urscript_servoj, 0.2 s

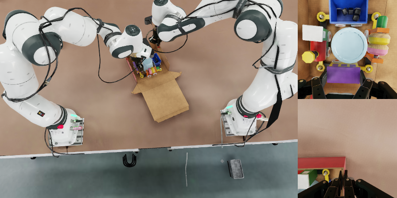R joints 21 35 25 -104 -19 135 37, 462 -72 79, 0 0 -100, 34 -94 0, 6. L joints -36 25 -19 -125 15 147 1, 324 72 55, 1 1 -100, -92 -38 -1, 71. Camera -255 16 1139, 31 0 -95, -6 -100 -1
servoj([0.3624, 0.6094, 0.4433, -1.8230, -0.3383, 2.3547, 0.6460]) # right
rq_move(237) # right
servoj([-0.6335, 0.4321, -0.3276, -2.1846, 0.2670, 2.5710, 0.0149]) # left
rq_move(52) # left

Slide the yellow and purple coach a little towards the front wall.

servoj([0.3624, 0.6090, 0.4433, -1.8230, -0.3383, 2.3547, 0.6434]) # right
rq_move(255) # right
servoj([-0.6312, 0.4345, -0.3291, -2.1833, 0.2643, 2.5732, 0.0153]) # left
rq_move(77) # left
